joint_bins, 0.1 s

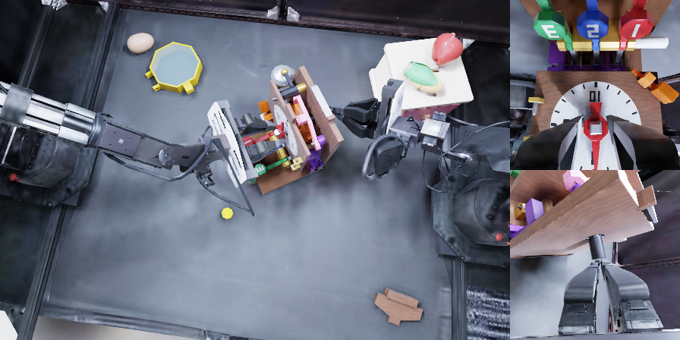R joints -27 -17 67 -14 -29 -51, 141 -132 141, 31 87 -38, 56 16 81, 0. L joints -2 8 35 105 27 55, 80 -21 135, 42 -75 -52, 87 49 -1, 22. Camera -128 -18 718, 23 4 -97, 13 -99 -1

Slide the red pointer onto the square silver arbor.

128 128 128 128 128 128 0 127 128 126 121 130 139 44
